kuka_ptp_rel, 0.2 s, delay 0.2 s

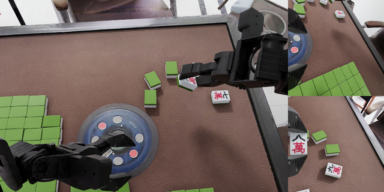R joints -60 -51 59 -92 -140 34 -46, 561 -126 121, 39 47 -79, -9 -84 -54, 49. L joints -74 72 -89 -139 22 30 -30, 348 53 113, 25 -63 -74, -87 19 -45, 67. Camera 161 28 752, 49 -3 -87, -7 -100 0

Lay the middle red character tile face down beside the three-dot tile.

R: PTP_REL {A1 1.69, A2 -0.25, A3 -2.27, A4 3.24, A5 -0.27, A6 6.11, A7 6.86}
R: GRIP(5.3)
L: PTP_REL {A1 1.44, A2 0.46, A3 -0.96, A4 2.66, A5 -6.05, A6 -7.89, A7 4.31}
L: GRIP(67.7)
